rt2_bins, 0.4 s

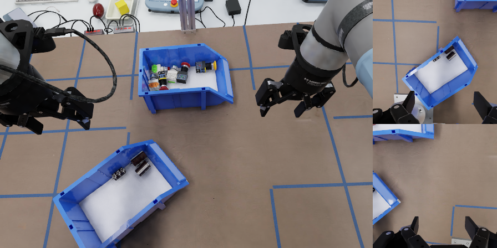R 431 -210 306, -13 16 -98, -1 -99 -16, 80. L 371 232 411, -4 -2 -100, 4 -100 2, 89. Camera 184 -19 814, 41 5 -91, -2 -100 -6

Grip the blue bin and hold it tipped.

0 119 199 70 191 132 173 28 128 128 128 128 128 128 0
